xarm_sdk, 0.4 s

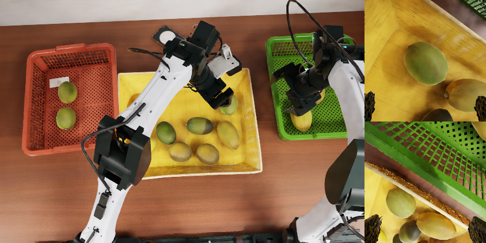R 380 -250 145, 14 30 -94, -84 -47 -27, 80. L 410 -82 123, 0 -47 -88, -85 -46 25, 87. Camera 41 24 898, 35 0 -94, -4 -100 -1
right.set_servo_cartesian([379.8, -250.5, 145.0, -164.0, 10.7, -57.7])
right.set_gripper_position(762)
left.set_servo_cartesian([409.6, -82.1, 123.0, 164.2, -23.8, -55.2])
left.set_gripper_position(828)

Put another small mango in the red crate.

right.set_servo_cartesian([379.8, -250.7, 144.7, -164.0, 10.7, -57.7])
right.set_gripper_position(771)
left.set_servo_cartesian([403.2, -102.3, 72.8, 162.7, -18.6, -54.0])
